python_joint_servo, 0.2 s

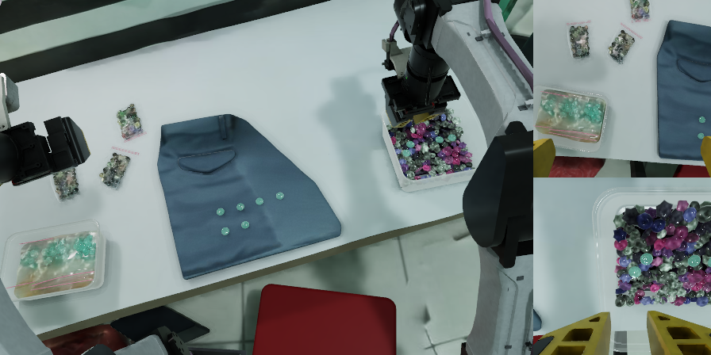R joints 10 124 119 -83 0 -4, 416 -151 131, 2 1 -100, 25 -97 0, 23. L joints 34 77 98 -84 5 10, 239 372 304, 43 19 -88, 38 -92 -1, 94. Camera 3 -3 725, 45 14 -88, 6 -99 -12
right.servo_j([0.182, 2.171, 2.082, -1.456, -0.002, -0.065])
right.gripper.move(0.023)
left.servo_j([0.591, 1.342, 1.712, -1.458, 0.090, 0.181])
left.gripper.move(0.094)

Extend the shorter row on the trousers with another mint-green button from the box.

right.servo_j([0.121, 2.233, 2.074, -1.425, 0.007, -0.108])
